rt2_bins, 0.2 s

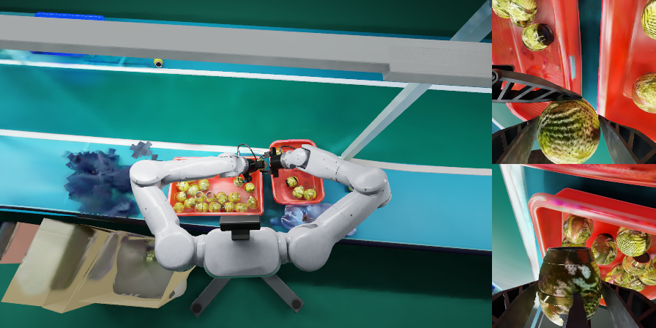R 392 -94 160, 12 71 -70, -97 -7 -24, 54. L 392 -90 162, 25 -58 -77, 8 81 -58, 54. Camera -14 -18 1310, 34 0 -94, -3 -100 -1

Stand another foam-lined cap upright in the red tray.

0 128 127 128 128 128 127 47 128 128 128 127 128 129 176
